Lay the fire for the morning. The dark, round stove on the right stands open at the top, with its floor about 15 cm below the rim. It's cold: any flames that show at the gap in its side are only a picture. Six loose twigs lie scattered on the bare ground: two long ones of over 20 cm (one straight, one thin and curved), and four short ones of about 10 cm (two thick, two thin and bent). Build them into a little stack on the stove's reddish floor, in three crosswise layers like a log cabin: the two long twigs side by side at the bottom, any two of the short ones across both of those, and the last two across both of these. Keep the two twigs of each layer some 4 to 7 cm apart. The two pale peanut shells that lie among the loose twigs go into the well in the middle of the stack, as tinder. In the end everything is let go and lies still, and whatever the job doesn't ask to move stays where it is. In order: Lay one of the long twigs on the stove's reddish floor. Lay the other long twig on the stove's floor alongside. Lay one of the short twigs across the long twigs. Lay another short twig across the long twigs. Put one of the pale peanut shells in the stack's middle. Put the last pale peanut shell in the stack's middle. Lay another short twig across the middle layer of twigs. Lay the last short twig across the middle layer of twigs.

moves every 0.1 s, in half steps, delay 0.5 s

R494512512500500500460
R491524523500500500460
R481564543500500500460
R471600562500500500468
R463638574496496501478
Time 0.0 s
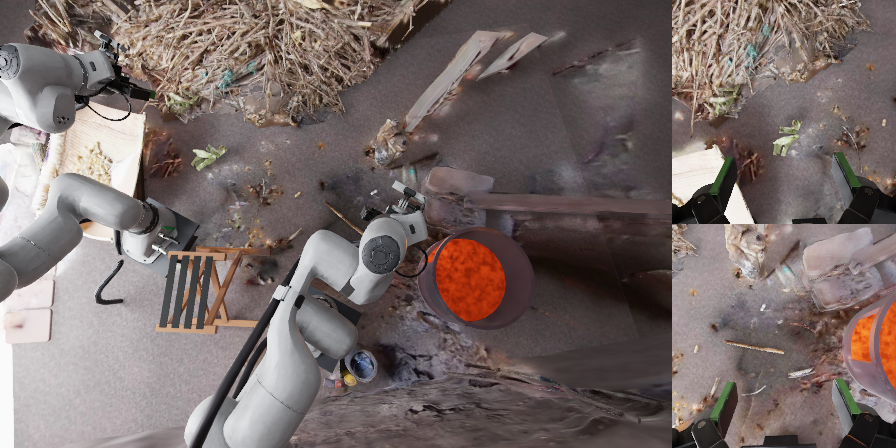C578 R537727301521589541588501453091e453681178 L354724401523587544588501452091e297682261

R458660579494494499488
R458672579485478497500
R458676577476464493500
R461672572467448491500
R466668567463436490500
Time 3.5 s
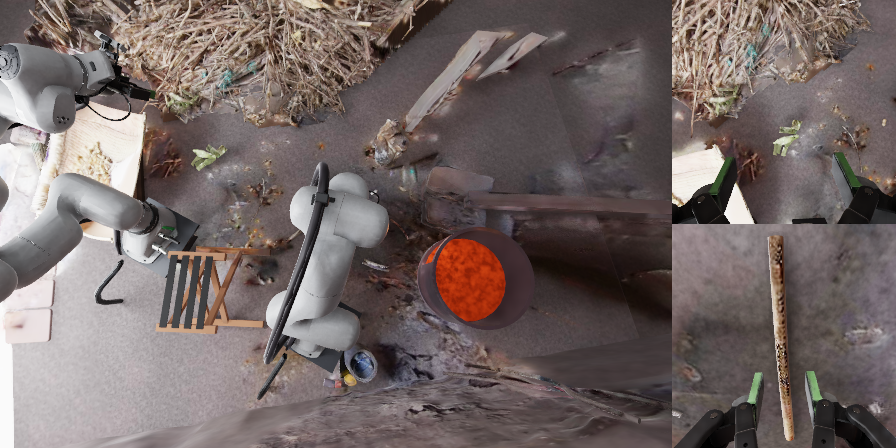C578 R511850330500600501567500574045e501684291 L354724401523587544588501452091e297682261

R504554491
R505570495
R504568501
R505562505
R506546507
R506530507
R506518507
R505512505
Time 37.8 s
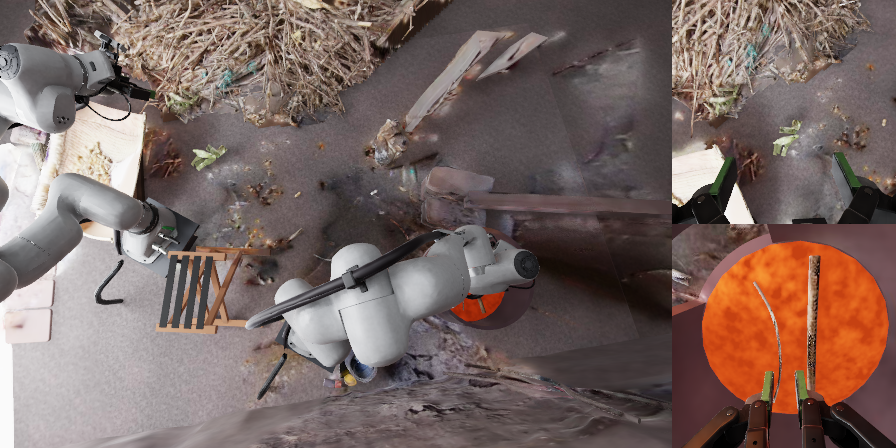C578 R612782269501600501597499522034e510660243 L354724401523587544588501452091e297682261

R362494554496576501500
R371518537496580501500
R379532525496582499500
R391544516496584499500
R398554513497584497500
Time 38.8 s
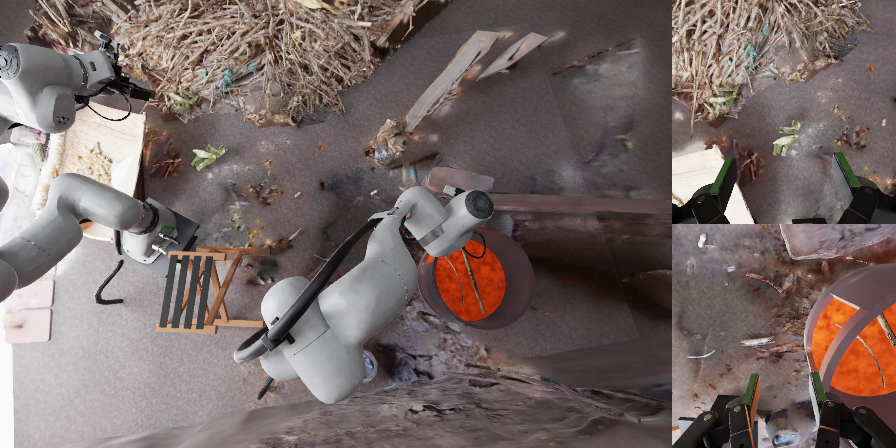C578 R573768298498600500588501452052e488654230 L354724401523587544588501452091e297682261

R425596478502586498500
R432608470500586498500
R437618465500586500500
R442636454498586500500
R446650444498584502500
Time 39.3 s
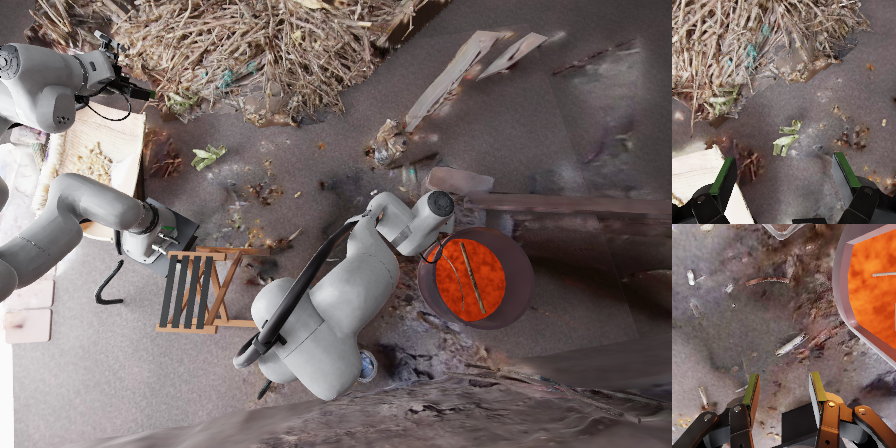C578 R558783300500600500552500415052e486654231 L354724401523587544588501452091e297682261

R456662434498576502500
R465672428498568502500
R475676426497554503500
R483680424497542503500
R490664437497528503500
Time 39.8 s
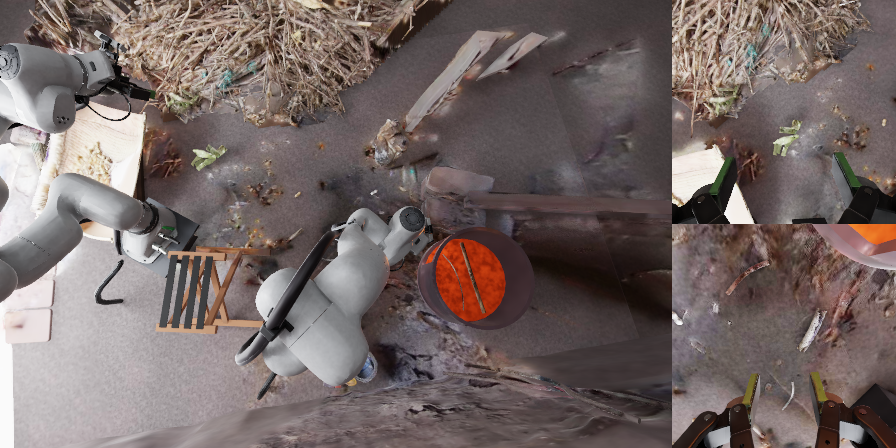C578 R547804294501600501502501400052e492656239 L354724401523587544588501452091e297682261

R494648448497516503500
R498616472497510505500
R501588487497506503500
R504554499
R502528502
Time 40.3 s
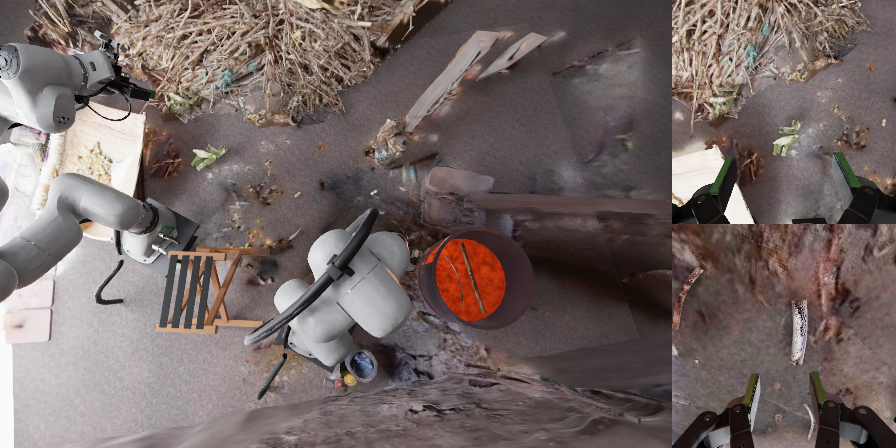C578 R542835280502600501470502405052e515667258 L354724401523587544588501452091e297682261

R502510502
hold
hold
R497500497
R497500497
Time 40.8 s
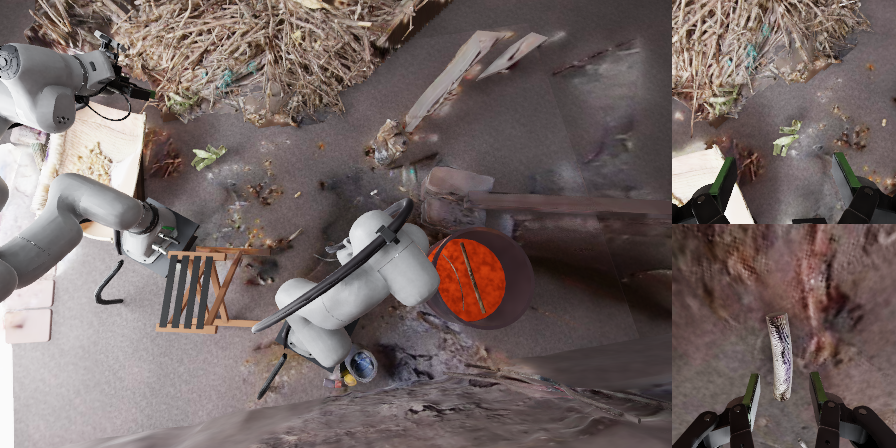C578 R542849278500600500468500405052e530680268 L354724401523587544588501452091e297682261

R497500497
R497500497
R496500499
R496500499
R496500499
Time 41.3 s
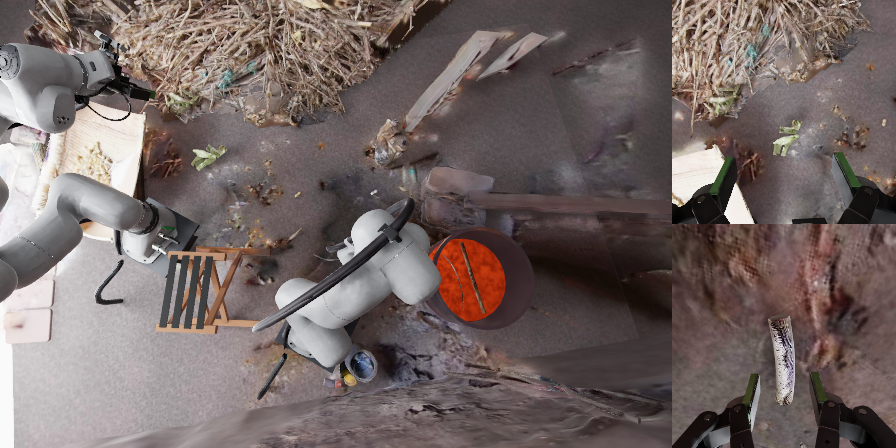C578 R543849278500600500467500405052e530681268 L354724401523587544588501452091e297682261

R496500499
R497500497
R497500497
hold
hold
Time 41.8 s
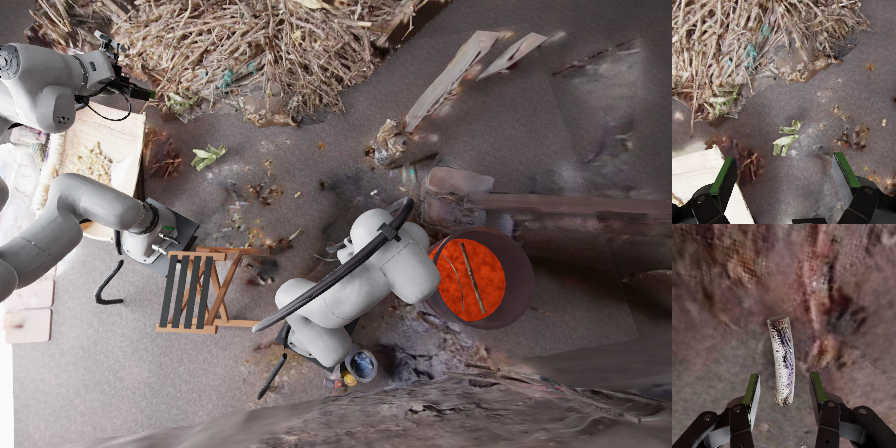C578 R543849278501600500467500406052e530681269 L354724401523587544588501452091e297682261

hold
hold
hold
R497518503
R495538505
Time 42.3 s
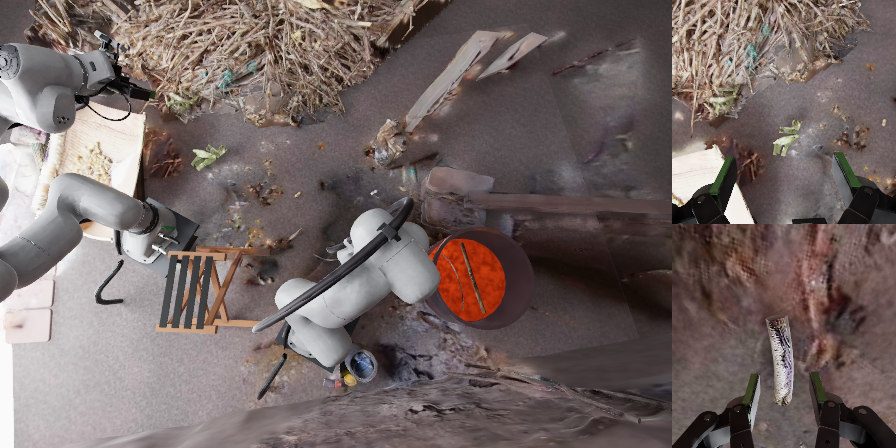C578 R542849278500600499467500406052e531682269 L354724401523587544588501452091e297682261

R495554505
R500566510
R505564511
R507558513
R507542515
R507526515
R507514515
R507508515
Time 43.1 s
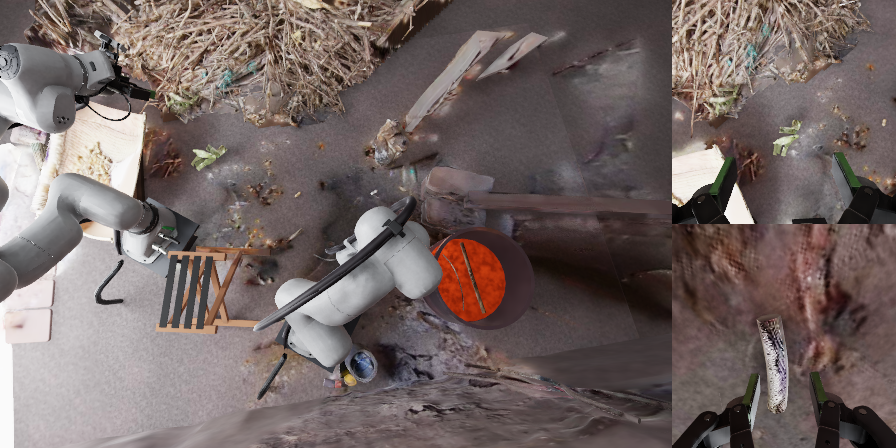C578 R541855277499600498467498406052e533687272 L354724401523587544588501452091e297682261

R507506515
R507506515
R505506511
R502504508
R500504502
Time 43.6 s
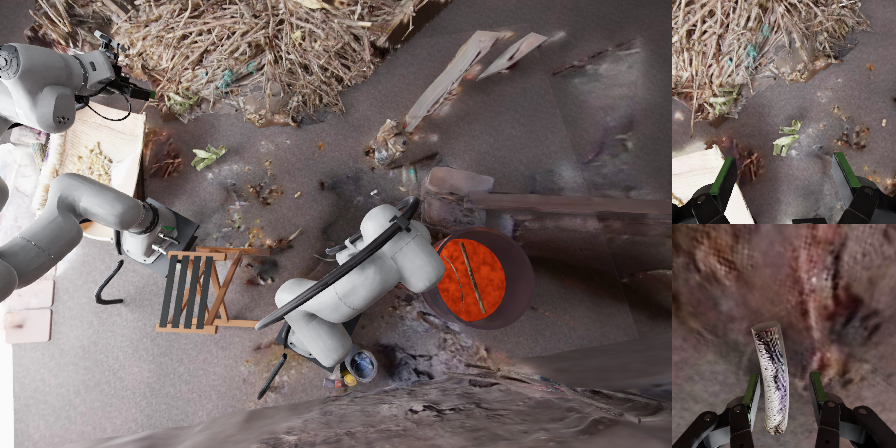C578 R541860277499600498467498406052e537693275 L354724401523587544588501452091e297682261

hold
hold
hold
hold
hold
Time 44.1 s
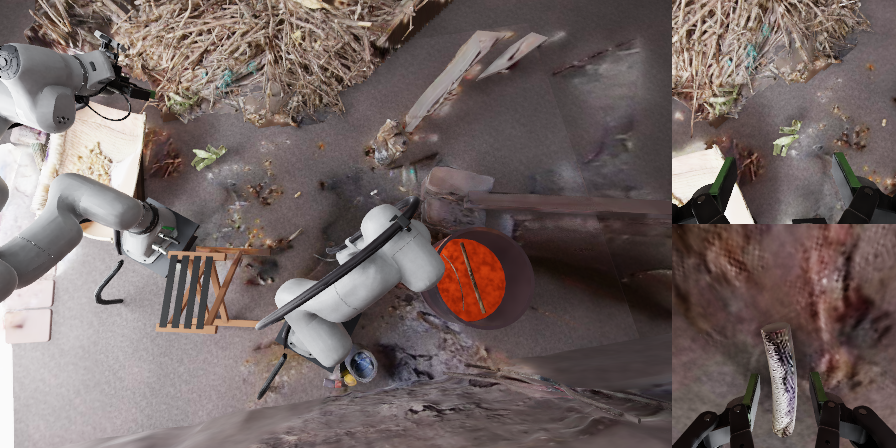C578 R542860278500600500467500406052e537694275 L354724401523587544588501452091e297682261

R500498500500500500460
R500498500500500500460
R500498500500498500460
R500498500500498500462
R500498500500498500472
R500498500500498500476
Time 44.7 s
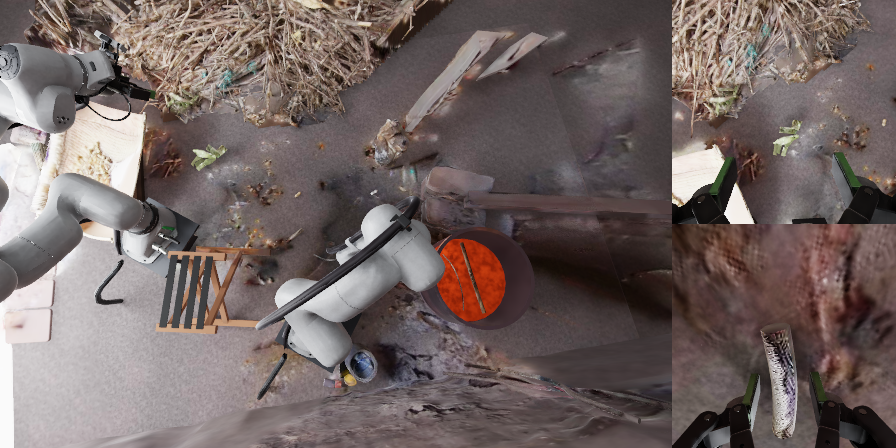C578 R542861278500600500467500406043e537694275 L354724401523587544588501452091e297682261

R500498500500498500476
R500498500500498500476
hold
hold
hold
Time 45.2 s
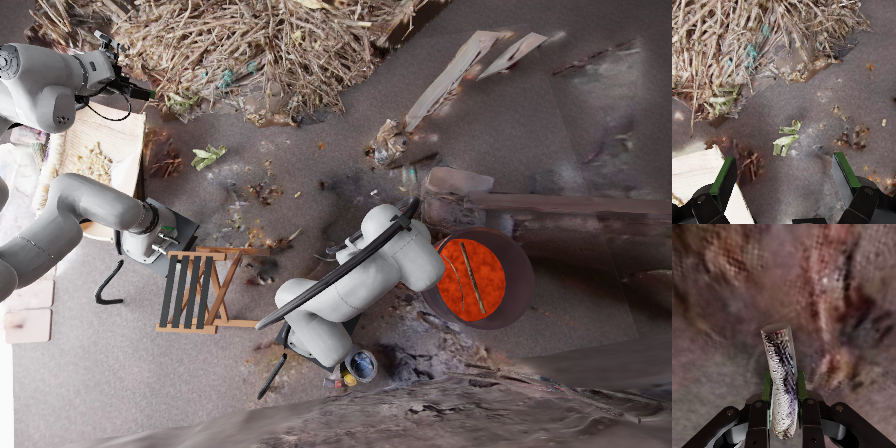C578 R542861278500600500467500406024e537694275 L354724401523587544588501452091e297682261

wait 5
R502478500
R502456500
R502410502
R498368500
R499326504498498502490
R500296508500494500490
R498278511500488498490
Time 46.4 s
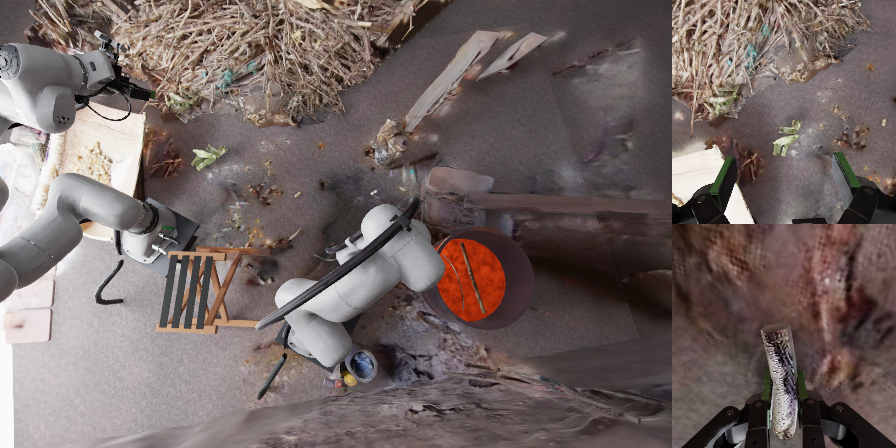C578 R543859279501600500468501405024e533688272 L354724401523587544588501452091e297682261

R496272511499484496490
R501272512503478493490
R504272516505476493490
R516278509504472491490
R525288501504466489490
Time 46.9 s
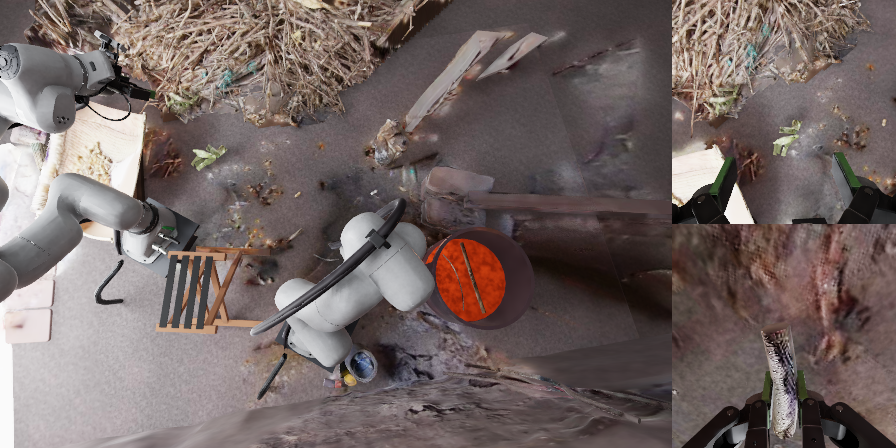C578 R546836282501600500470500405024e518671259 L354724401523587544588501452091e297682261

R551304490501460487490
R575316485499458488490
R607340474497458488490
R632360466495460489490
R657396450494466491490
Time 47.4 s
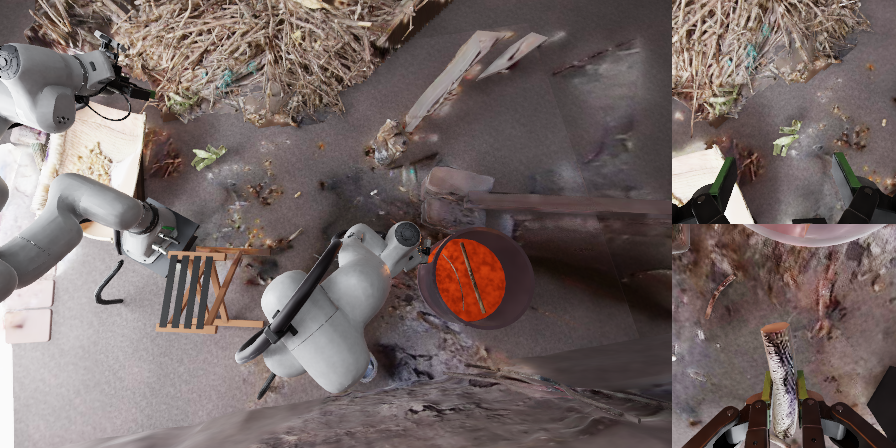C578 R550793287505600502490502400024e484655227 L354724401523587544588501452091e297682261

R673424440490472492490
R686466425489482496490
R693498417487490499490
R691540410486496501490
R686568409488498501490
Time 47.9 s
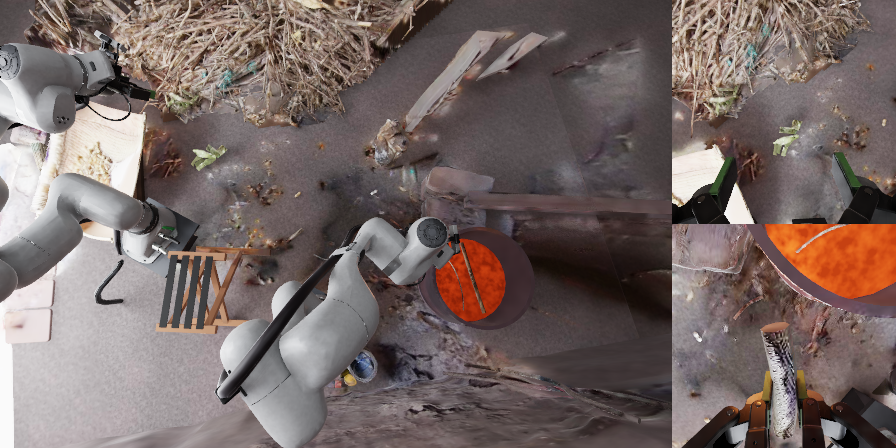C578 R567765285513599507515505401024e474657213 L354724401523587544588501452091e297682261

R674600409490500500490
R664622408490500500490
R646644410490500500490
R632658411488500501490
R604660427487500499490
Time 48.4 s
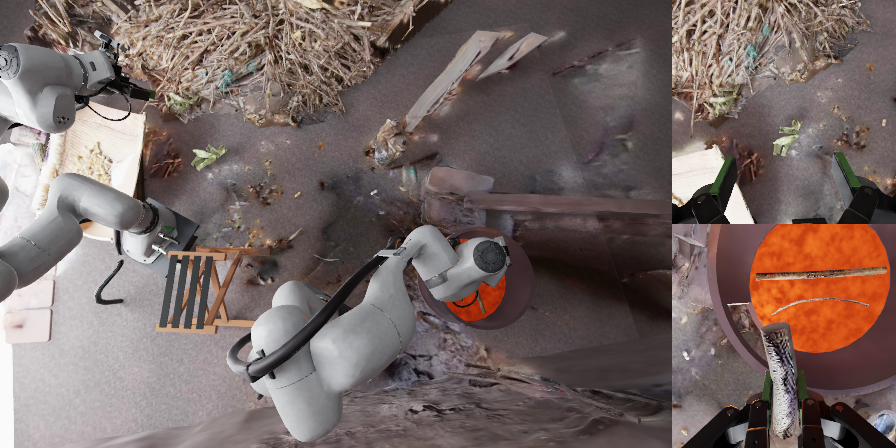C578 R597762270514599508523504403024e486656220 L354724401523587544588501452091e297682261

R582660445487500499490
R556638467490500500490
R541616482492500500490
R532586489
R528564489
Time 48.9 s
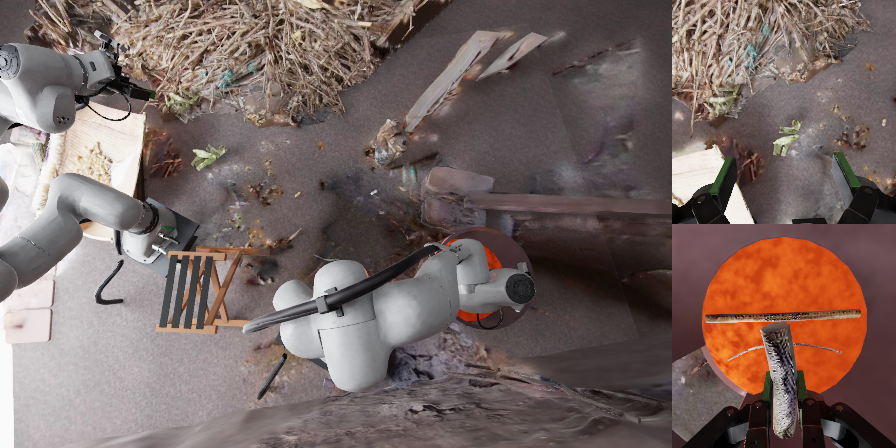C578 R618785256514599508523504403024e508659238 L354724401523587544588501452091e297682261

R524546488
R524536488
R522526487
R520518489
R520514489
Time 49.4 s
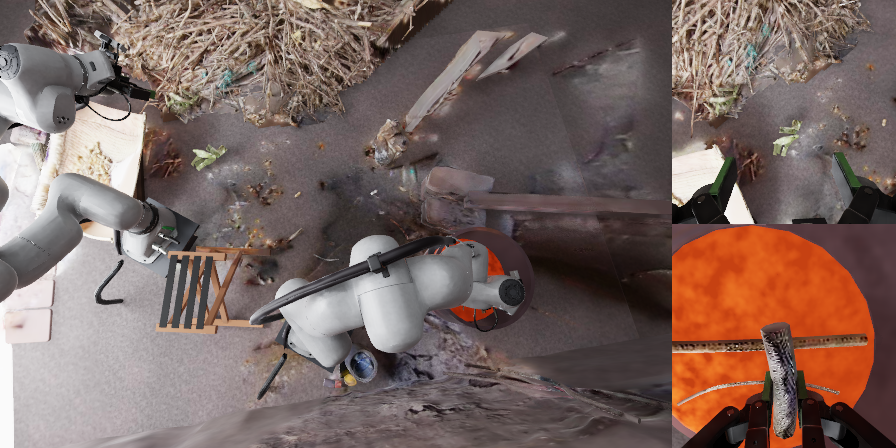C578 R622806253513599504523501403024e523667250 L354724401523587544588501452091e297682261

R518512490
R518512488
R518512488
R516512488
R511510493
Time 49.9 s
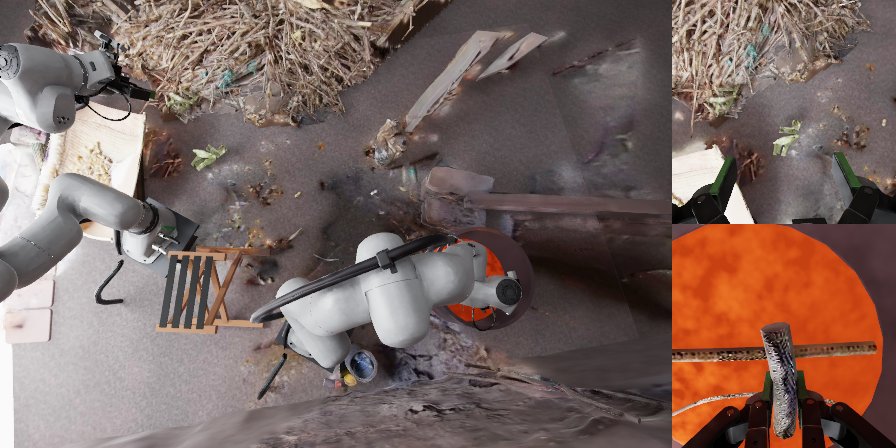C578 R623809253513599504523501403024e526670251 L354724401523587544588501452091e297682261

R506506499
hold
hold
hold
R498496500
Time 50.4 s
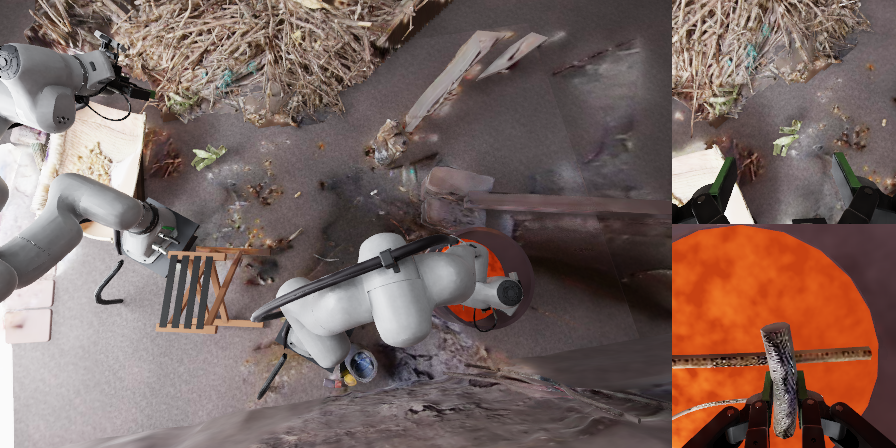C578 R625810251514599503523500403024e527671252 L354724401523587544588501452091e297682261

R498498500
R498498500
R498498500
R498498500
R498498500
R498498500
R498498500
R498498500
R498498500
R498498500
R498498500
R498498500
R498496500500500500518
R498496500500500500518
R498496500500500500518
R496496499500500500510
R496478499
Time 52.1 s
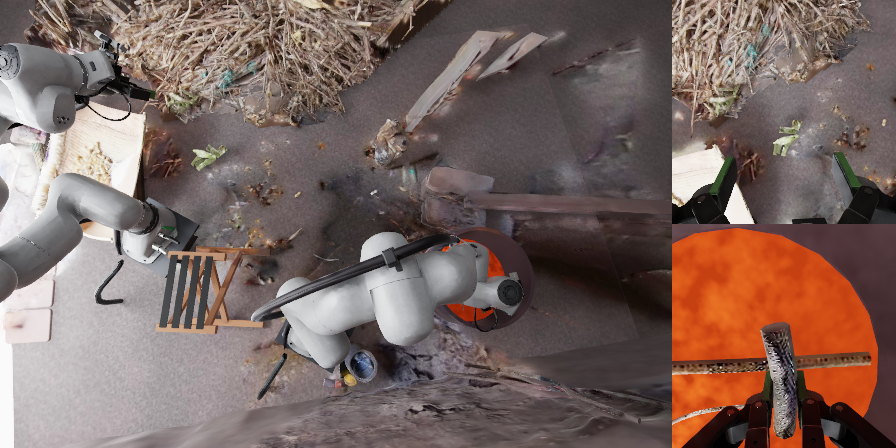C578 R625810251514599503523500403024e528671252 L354724401523587544588501452091e297682261

R496460499
R490418502
R483384508
R459358536
R434346562
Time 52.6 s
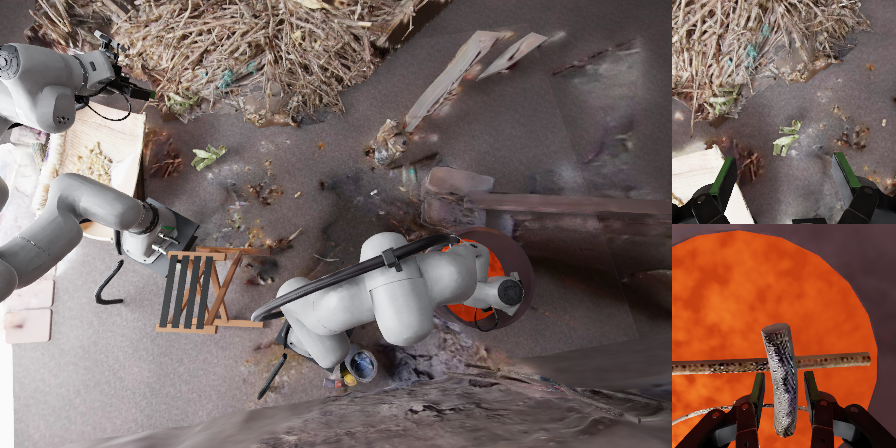C578 R626810252515599503523500403043e527670251 L354724401523587544588501452091e297682261

R405354589503502503506
R388366601503502503506
R370384605
R361398601
R348422598498500502500
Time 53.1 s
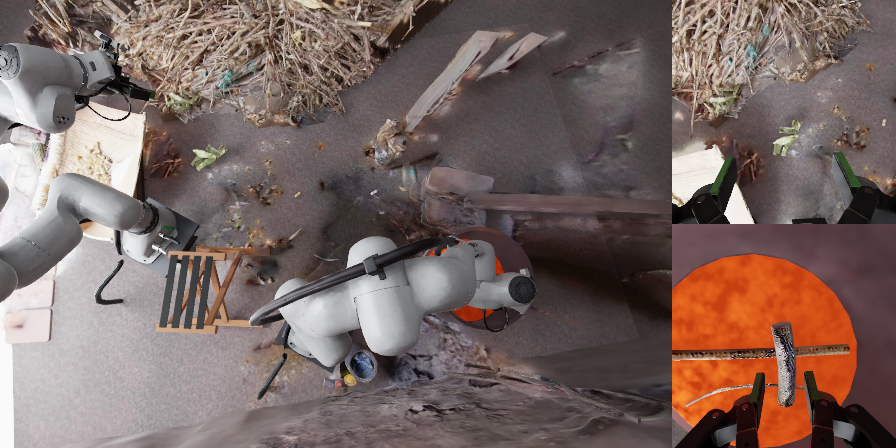C578 R625790255516599502524499403043e517664246 L354724401523587544588501452091e297682261

R339440594498498502500
R331474586497494503500
R325500579495490503500
R326534566495486505500
R329558559493484506500
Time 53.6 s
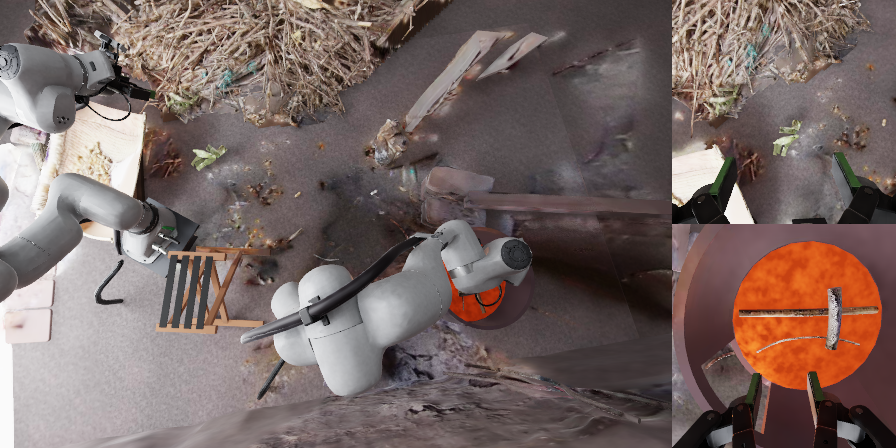C578 R602766279514599504525500403049e496656230 L354724401523587544588501452091e297682261

R335580550493482504500
R342592546495482503500
R350604544496480501500
R355612541497480503500
R357616539497480503500
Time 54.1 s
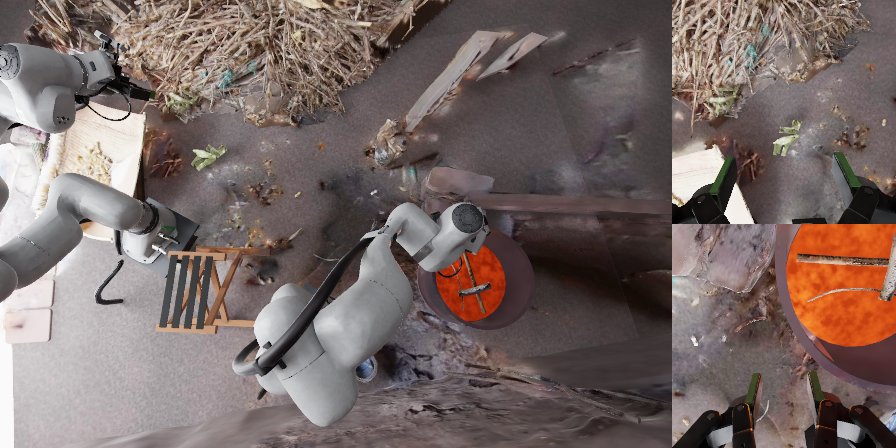C578 R574767294510599504533500406049e485655221 L354724401523587544588501452091e297682261

R359622538497482505500
R359626538497484505500
R358630536495484505500
R356630533495484505500
R353630531495484507500
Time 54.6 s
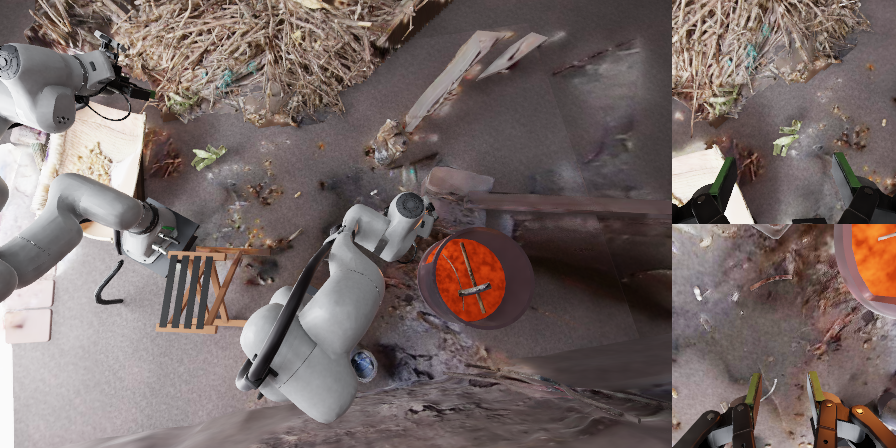C578 R544785303507600502547499412049e483655223 L354724401523587544588501452091e297682261

R348626528495486507500
R346624525495488505500
R340620520495490505500
R338616516495492505500
R335614515495492503500
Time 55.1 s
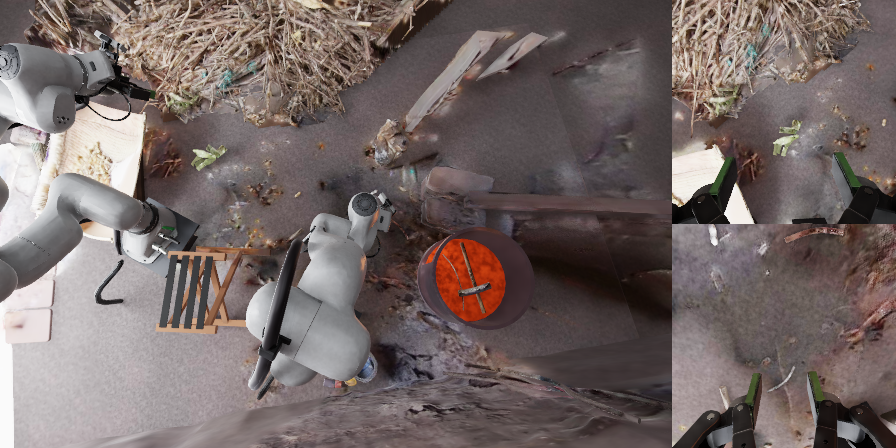C578 R517806309504600502559499419049e486655238 L354724401523587544588501452091e297682261

R334610517497494503500
R338614516
R343616513496498501500
R373616510
R398616511
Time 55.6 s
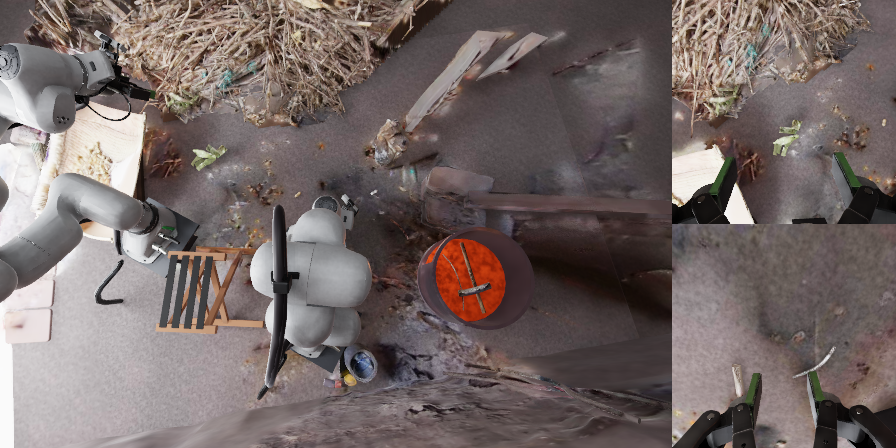C578 R486825312501600502566501425049e484661262 L354724401523587544588501452091e297682261

R437602510
R465588508
R485564507
R495542507
R497526507
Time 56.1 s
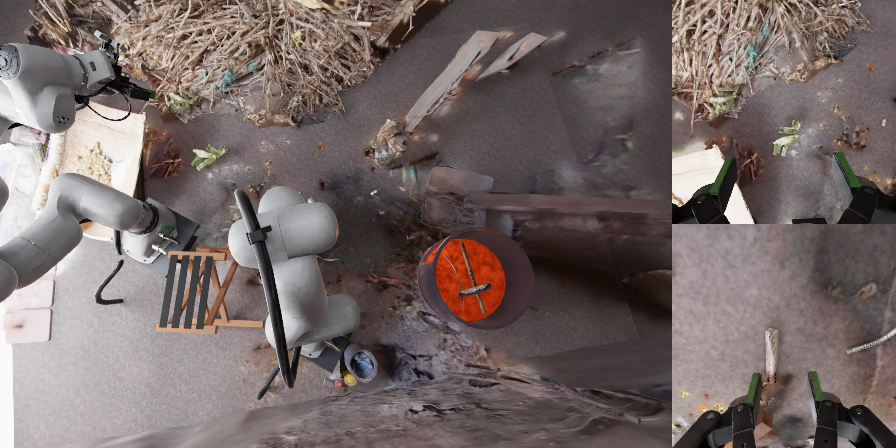C578 R456842313499600501569501428049e469674281 L354724401523587544588501452091e297682261

R497518505
R498514502
R498514500
R500514500
R500512500
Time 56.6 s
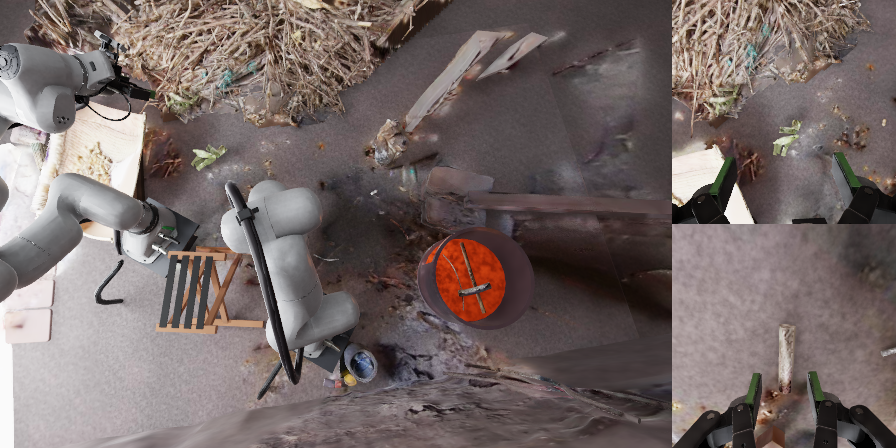C578 R453850313499600500569500428049e463682289 L354724401523587544588501452091e297682261

R500508500
hold
hold
hold
R500496500
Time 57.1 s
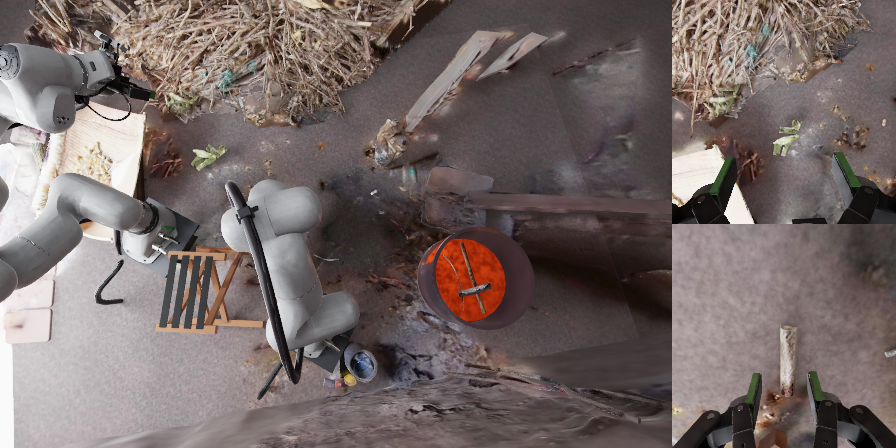C578 R453852314499600500568500426049e463683290 L354724401523587544588501452091e297682261

hold
hold
hold
hold
hold
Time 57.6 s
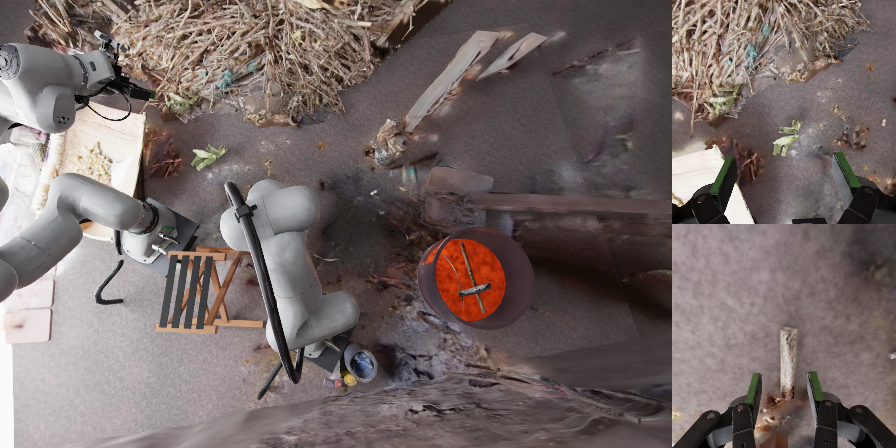C578 R453852314500600500568500426048e462684290 L354724401523587544588501452091e297682261

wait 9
R502512491500504498500
R501528487500510498500
R501540487500512500500
R502554491500510500500
R503556495500506500500
R500556500
R495544505
R495534507
R494526508
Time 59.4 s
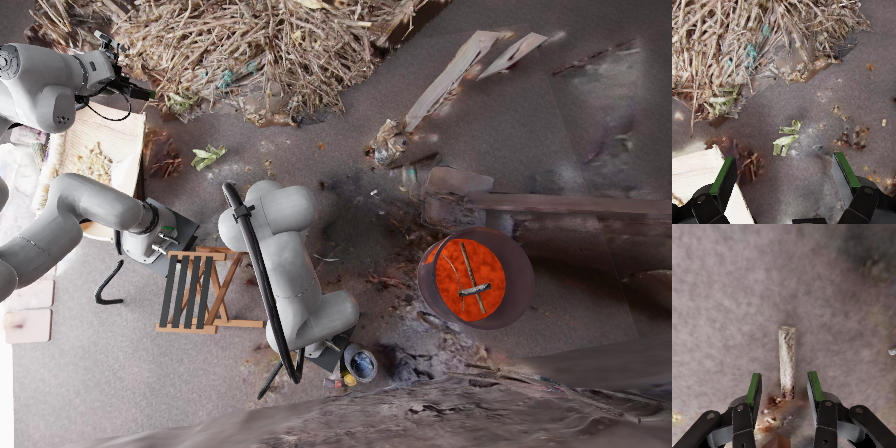C578 R453854313500600500564500423049e461686291 L354724401523587544588501452091e297682261

R495522505
R495520505
R495520503
R495518503
R496514501
